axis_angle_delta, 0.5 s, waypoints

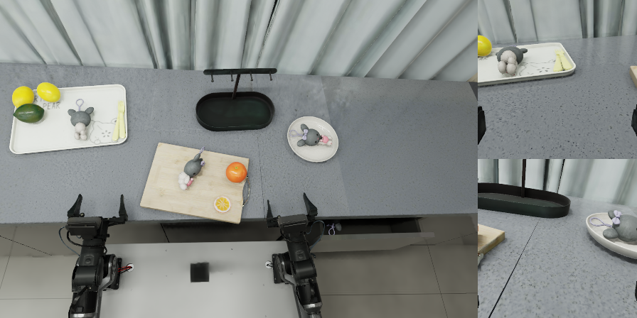R 179 -271 69, 99 8 -14, 10 -98 17, 106. L 182 289 71, 99 4 -11, 3 -100 -7, 106. Camera -122 -1 984, 43 -12 -89, -4 -99 12

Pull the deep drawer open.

right position: 0.4 -4.4 0.9; rotation: 0.20 0.46 -0.87 16.4; gripper: 10.0
